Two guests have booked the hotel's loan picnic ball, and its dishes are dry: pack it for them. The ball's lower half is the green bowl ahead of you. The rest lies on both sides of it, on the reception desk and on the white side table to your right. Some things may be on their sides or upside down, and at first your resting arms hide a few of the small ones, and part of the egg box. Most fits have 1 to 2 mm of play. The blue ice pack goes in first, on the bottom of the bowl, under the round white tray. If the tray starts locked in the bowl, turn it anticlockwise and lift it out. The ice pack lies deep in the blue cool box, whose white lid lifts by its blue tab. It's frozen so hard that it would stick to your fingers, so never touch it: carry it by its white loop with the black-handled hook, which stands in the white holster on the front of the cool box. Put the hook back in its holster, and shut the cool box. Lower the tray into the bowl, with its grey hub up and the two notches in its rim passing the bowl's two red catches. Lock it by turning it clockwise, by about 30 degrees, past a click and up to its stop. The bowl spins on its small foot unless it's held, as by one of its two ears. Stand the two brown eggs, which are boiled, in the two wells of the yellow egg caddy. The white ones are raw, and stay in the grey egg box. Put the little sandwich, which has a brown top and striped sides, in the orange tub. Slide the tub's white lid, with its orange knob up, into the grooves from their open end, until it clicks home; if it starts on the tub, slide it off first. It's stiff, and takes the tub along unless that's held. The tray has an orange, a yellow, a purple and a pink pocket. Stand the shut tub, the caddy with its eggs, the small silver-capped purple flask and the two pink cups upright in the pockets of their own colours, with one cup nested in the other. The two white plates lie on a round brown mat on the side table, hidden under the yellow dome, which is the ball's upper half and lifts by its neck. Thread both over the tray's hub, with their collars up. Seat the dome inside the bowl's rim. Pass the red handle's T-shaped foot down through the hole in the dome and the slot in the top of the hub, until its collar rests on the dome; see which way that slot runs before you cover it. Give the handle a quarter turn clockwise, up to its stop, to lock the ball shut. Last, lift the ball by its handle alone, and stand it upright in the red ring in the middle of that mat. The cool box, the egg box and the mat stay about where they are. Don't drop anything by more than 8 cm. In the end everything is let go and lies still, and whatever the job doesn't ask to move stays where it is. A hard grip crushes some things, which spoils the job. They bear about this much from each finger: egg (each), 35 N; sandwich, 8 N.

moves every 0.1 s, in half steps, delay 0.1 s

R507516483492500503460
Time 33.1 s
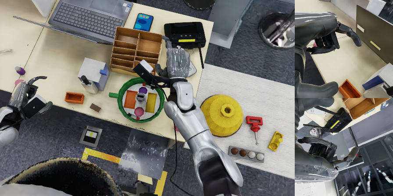C574 R511689346464570562515439578090e549677245 L405710319570563534506541409083e342673244

R514532468482500504460
R528562440468500507460
R536578420459498510478
R541590410455498509491e541538422
R543588409456500509500e533532425
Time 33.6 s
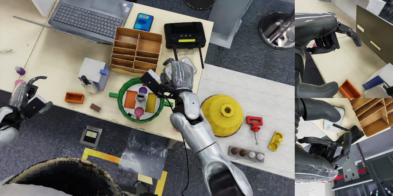C574 R516701334459580543517461590026e556682236 L405710319570563534506541409083e342673244

R540590408455500511500
R541588410455500509500
R535566431466500505500
R525548449476500504500
R512524475488500502500e500508481
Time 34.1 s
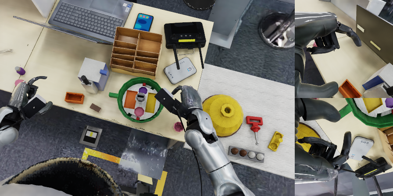C574 R524721313451586513518496598026e564686221 L405710319570563534506541409083e342673244

R506510492e492506490
hold
hold
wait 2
R497516499
R496532499498498501500
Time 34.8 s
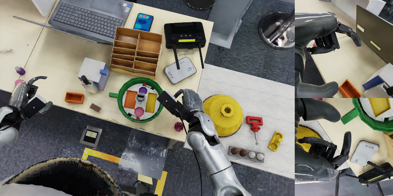C574 R525723311451587510518499598026e564687219 L405710319570563534506541409083e342673244

R489538499
R486536503500498500500
R484528503
R485522505
R491510503
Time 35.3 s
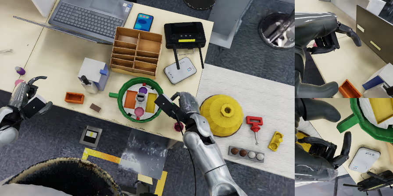C574 R523732311451587508517500599026e560688220 L405710319570563534506541409083e342673244

R494502502
hold
hold
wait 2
R501498502500500500475
R501498502500500500475
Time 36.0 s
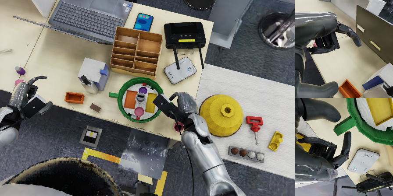C574 R522733312451587508517500599012e559688221 L405710319570563534506541409083e342673244

R501500502500500500491
R500500500500500500491
R500500500500500500491
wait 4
R490500501 L519496500502508506464
R480500503 L538494500504516511464
R474500505 L572484500509530520485
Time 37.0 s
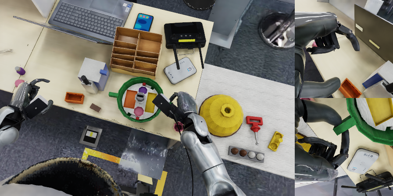C574 R520733312451587509517500599013e558688223 L409710318569566530499542409047e343674246

R473500507502496499491 L596480501512540528500e531528527
R486498520502484499491 L606472506515544526500e539532539
R496498531501472502491 L611474502513544525500
R505498539500466500491 L610474506516546528500
R504496541502464499491 L610474511518544528500
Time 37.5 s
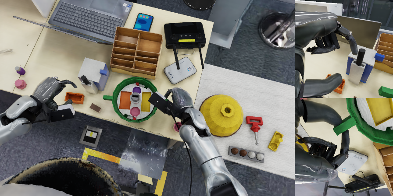C574 R517733316449586502503500600013e557686228 L432708316557581512456543421047e350679255

R502496537501472497491 L611486510515544526500
R501496534499478498491 L614494511515546526500
R498496520500486500491 L614500511515544526500
R499496511 L616504511515544526500
R499498503 L617508508515546526500
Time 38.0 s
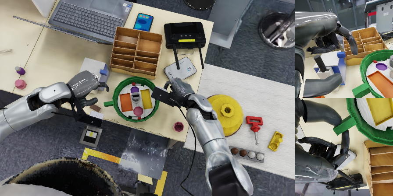C574 R517733323450586491482500598013e555678241 L461711315532595502415530456047e370681275

L617506508515544526500
L596500507511534519500
L573494504508524512500
L537496504505512507500
L515494501
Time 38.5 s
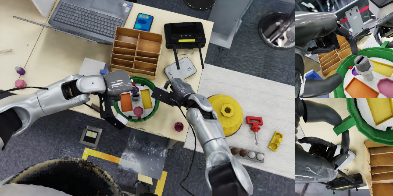C574 R517733323450586491482500598013e555678241 L480714316517599503403517482047e390679287

hold
hold
hold
L518506504
L534514507500502500500
L535518505
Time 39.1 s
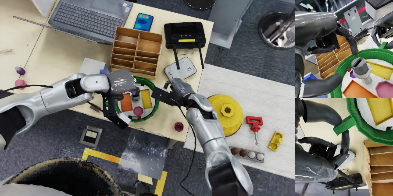C574 R517733323450586491482499598013e555678241 L482715317516599503403516482047e393678288

L530520502
L520526502
L513528500
L506518498
L503508497
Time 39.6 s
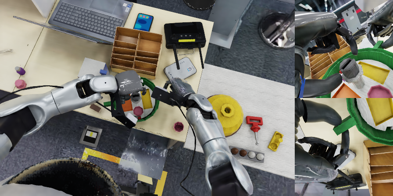C574 R517733323450586491482499598013e555678241 L487720318516599503403517483047e400679288

hold
hold
hold
hold
L499500498500502500460
L499500498500502500460
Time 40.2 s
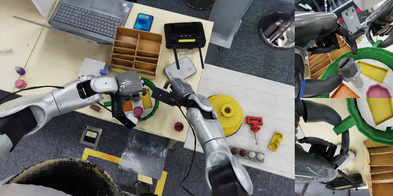C574 R517733323450586491482499598013e555678241 L487721318517599503403517483032e400679287

L498500501500500500472
L498500501500500500472
L500500500500500500472
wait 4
R501500489500510500491 L500500500500494500490
R502500480500520500491 L500500500500490500490
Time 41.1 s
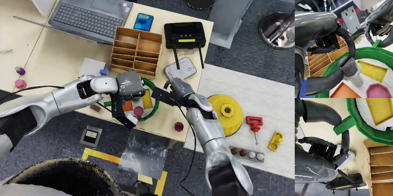C574 R517732323451587493485499599013e556679239 L488721318517599504403517482032e400679287

R500504470500524500491 L499502498500488500490
R500504468500524500491 L497502499500486500490
R497504467499522503491 L499502498498486501490
R497506467498522501491 L499502498498486501490
R496506470500522500491 L500500500500488500490
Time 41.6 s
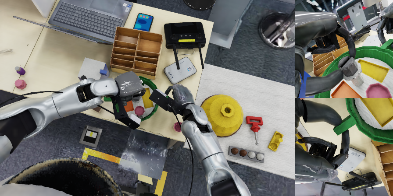C574 R517732317450587503505499600013e557685229 L487721318516599505405517472032e400681285

R496506470500522500491 L501500497500488500490
R497506478498514501491 L501500497500492500490
R498506488
R498506494
R499506496
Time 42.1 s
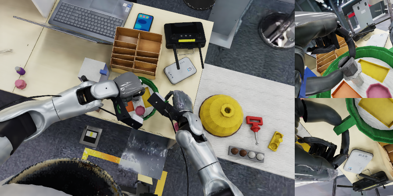C574 R517732313451586510517499598013e556688223 L487721318516599506407517466032e399682284

R499506496
R499506496
R499504496
R499504496
R499504496
R499504496
R499504498
R499504498
R499504498
R499504498
R499504498
R499504496
R499502496 L500500500500496500490
R499502498 L500500500500490500490
R499504498 L500500500500488500490
L500500500500488500490
L500500500499494498490
hold
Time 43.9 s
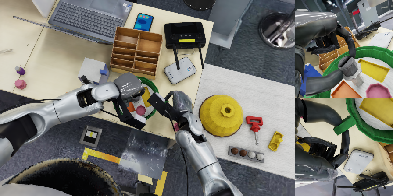C574 R517732313451586510517499598013e556688223 L487721318515599507410517459032e400683282

hold
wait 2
L499494503
L499488503
L501482502
L501478502
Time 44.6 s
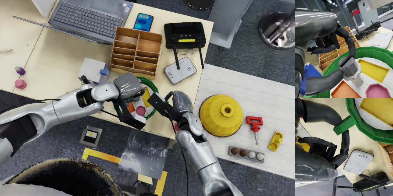C574 R517732313451586509517499599013e556688223 L487720317515599506410516459032e399684282

L501474504
L502472506
L504478505
L504484505
L504486505
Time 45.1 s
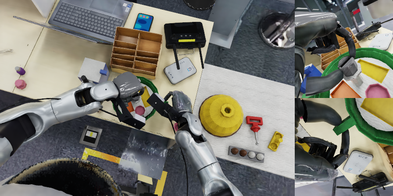C574 R516732313450586509517499599013e556688223 L487718317514599506410516459032e399683283

L504486505
L504486505
L502490506
L501494504
L501496504
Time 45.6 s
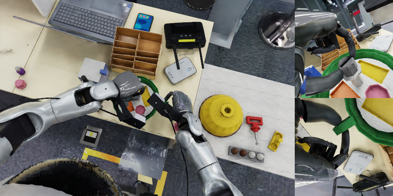C574 R517732313451586509517499599013e556688223 L487717317515599507410517459032e399683283

hold
hold
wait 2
L500508500
L498514501
L497520499499498503490
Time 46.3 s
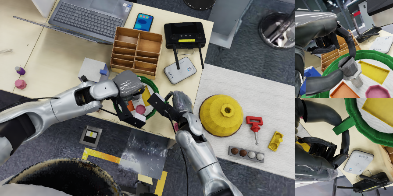C574 R517733313451587509517499598013e556688223 L488716318517598507411518459032e399683283

L495524498
R498496501 L495526498
R498496501 L492530496
R498496501 L492524496
R498496501 L492520496
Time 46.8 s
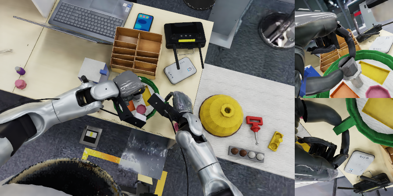C574 R517733313451587509517500599013e556688223 L488718318517598508411519458032e399683283

L494516494
L494516494
L494516494
L494516494
L494516494
L494516494
L494514496
L494514496
L494514494
L494514494
L494514494
L494514494
L494514494
L494514494
L494506496
L496498495
L497490497
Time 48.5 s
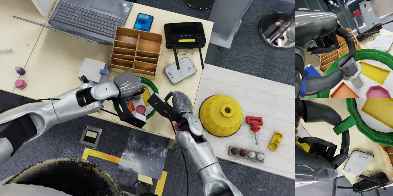C574 R517732313451586509517499599013e556688223 L488719318516599507411517458032e399683283

L498482501
L497478503
L498478505
L496486506
L496494506
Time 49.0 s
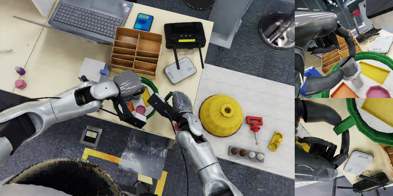C574 R517732313451586509517499599013e556688223 L488715317516599507411517459032e399683283

L495500504
L497500503
L497500503
L497500503
L497500503
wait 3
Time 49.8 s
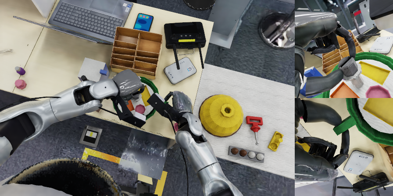C574 R517732313451586509517499599013e556688223 L487715318515599507411517458032e399682284

hold
R500500500500500500524 L500480500
R500498500500500500524 L500460500
R503496501500500500516 L499446503
R503494501 L495446504502498499490
R512480498 L477448508
R518466498 L463454509502496499490
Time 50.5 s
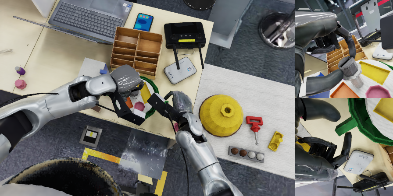C574 R517731313451586509517499599028e558688222 L486703318516599507411517458032e395680286

R535452492 L436446518503492501490
R544442487501498497500 L421438521500492500490
R564450478504496492500e545494463 L405438526503492501490
R578462469504496488500e548492456 L400444528503490503490
R587468459502496487500 L392460529503488501490
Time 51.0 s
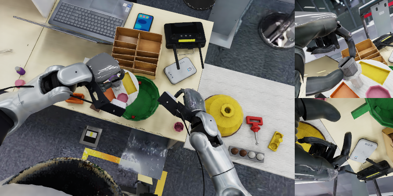C574 R530718309454588510515496599028e568686216 L466687323515598509414518451032e381676287

R595464457503494484500 L388474530503488501490
R598464458505494484500 L383494528501490504490
R595466457503494484500 L381502530501488504490
R573476466502496487500 L379508529499486503490
R553484475501498489500e527482469 L378510527499488503490
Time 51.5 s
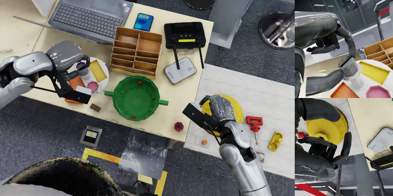C574 R550710300464593511510492599028e582680206 L441682330515598512419519444032e362671283

R523492486e507496483 L380518527499488504490
R506498494 L378526527499486504490
L388550524499488504490
L395574521499490504490
L412594515497492503490
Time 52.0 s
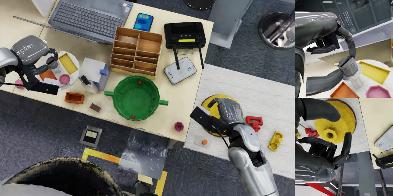C574 R555708298467594511509492599028e585678203 L412689338514598515425521437032e345663272

L426606513497492503490
L437612509496492501490
L443612507496494501490
Re490508497 L447612506496494501490
Re488510496 L448610508496494499490
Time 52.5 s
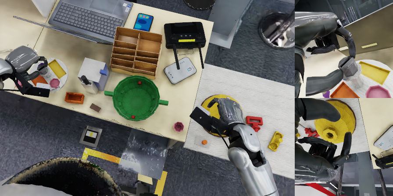C574 R555708298467594511509492599028e585678203 L395714342511598516428520433032e344666267

R496500499 L460596505
L473582503497496499490
L492558501
L502544499
L506522500
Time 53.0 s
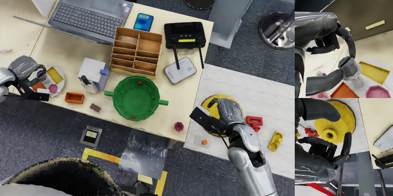C574 R554708298467594511509492599028e584679202 L387731344511598515430519431032e350673268

L506508498
L503504497
L503504497
L503504497
L503504497
L503504497
L501504497
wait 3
L499502498500500500520
L499500498500500500520
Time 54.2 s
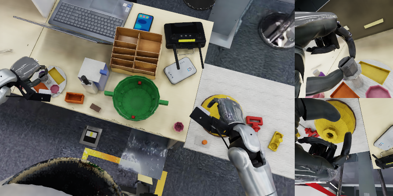C574 R554708298467594511509492599028e583679202 L388733344512598516430519431032e351674268

L499498498500500500515
L498492501
L496470499
L490450497
L499428496502498499486
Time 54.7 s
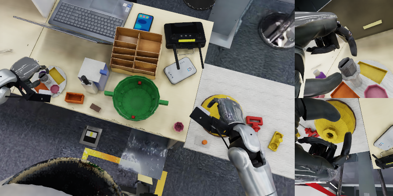C574 R554708298467594511509492599029e583679202 L389729343513598515430519431043e349672267

L511420494500494500486
L535406496501492497493
L554398496502490495500
L575404497502486493500
L589414499502484493500
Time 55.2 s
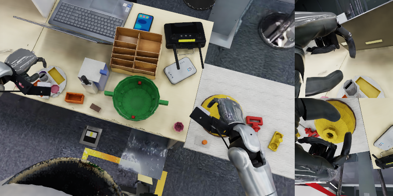C574 R554708298467594511509492599029e583679202 L400708341514598515438520424033e345668266

L612436499502484489500
L625456499504482486500
L633476494503482484500
L638484495502482482500
L638494495500482483500
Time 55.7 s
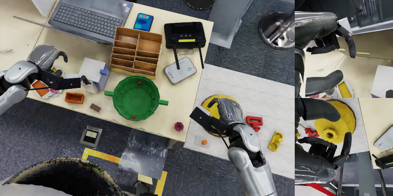C574 R554708298467594511509492599029e583679202 L425700340518597518453525415033e357677270

L638496495500482483500
L613532497499482485500e628566477
L593568493499484484500
L556578489496488489500
L525562492495494493500
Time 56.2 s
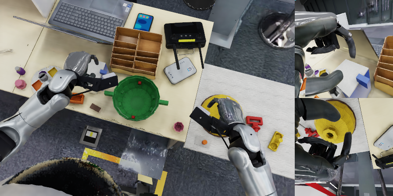C574 R554708298467594511509492599029e583679202 L452711340525594523471530409033e383691268

L504530499e525516474
L500510500e519512481
L505502496
hold
hold
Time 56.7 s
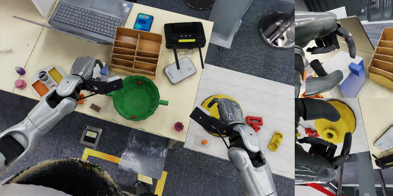C574 R554708298467594511509492599029e583679202 L453714339527594522473529408033e388693265

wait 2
L503508509
L510518518
L515522520
L517524518e544506491
L515522512e545508484
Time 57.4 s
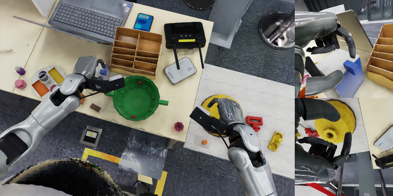C574 R554708298467594511509492599029e583679202 L454719344525594523473530409033e391693266

L520526497
L511514501
L501502504
L501496504
L501496502
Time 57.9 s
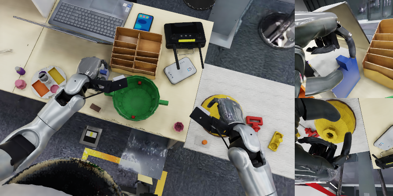C574 R554708298467594511509492599029e583679202 L456723343526594522473529408033e396694264

L501496502
L501496502
L501496502
L501496502
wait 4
L500500500500498500469
L500500500500498500469
L500500500500500500490
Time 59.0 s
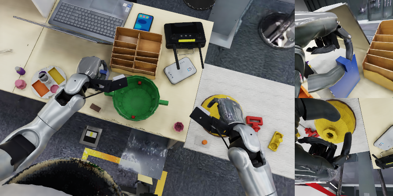C574 R554708298467594511509492599029e583679202 L456722343526594522473529408014e396694264

L500500500500500500490
L500500500500500500490
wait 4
L498490501499500490490
L498480501495500479490
L492466501489500463490
L486456503486500452490
L480456503487500450490e495506480
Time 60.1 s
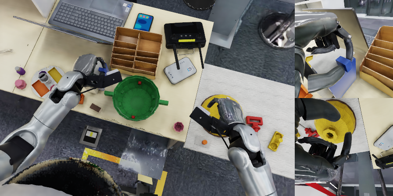C574 R554708298467594511509492599029e583679202 L455715344550586515481528406014e395695262

L478458503487502450490e499506484
L476462504485500450490
L474464505485500450490
L470466506484502448490
L468470507484502448490
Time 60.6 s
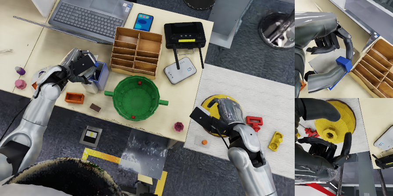C574 R554708298467594511509492599029e583679202 L448706346581559507492522403014e394696260

L465474508487500450490
L462476511486500448490
L460482512484502448490
L460486512484502448490
L458490512487502450490
